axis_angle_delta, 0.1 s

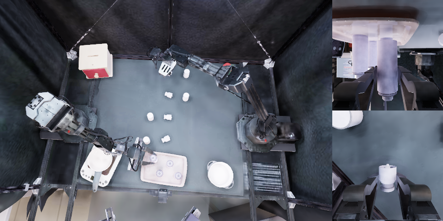R 321 8 48, 8 12 -99, -89 45 -2, 23. L -164 50 73, -18 -92 -35, 98 -19 0, 31. Camera -235 -12 1015, 32 1 -95, 5 -100 0

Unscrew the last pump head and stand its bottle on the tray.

right position: 0.5 -0.4 -1.2; rotation: -0.83 0.56 -0.10 5.1; gripper: 0.0
left position: -0.9 0.2 -0.9; rotation: -0.25 -0.96 -0.08 1.0; gripper: 0.0
